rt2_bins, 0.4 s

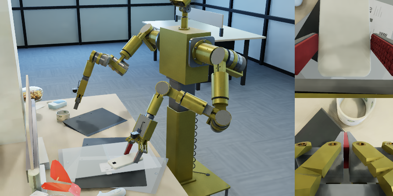R 613 -239 94, 30 -20 -93, -43 -90 6, 0. L 572 457 81, 49 5 -87, 10 -100 0, 74. Base. Camera 1151 1707 872, -44 -83 -34, -88 47 0

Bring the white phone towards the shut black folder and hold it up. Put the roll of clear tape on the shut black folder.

0 133 114 126 130 128 121 219 128 128 128 128 128 128 72 128 128 128
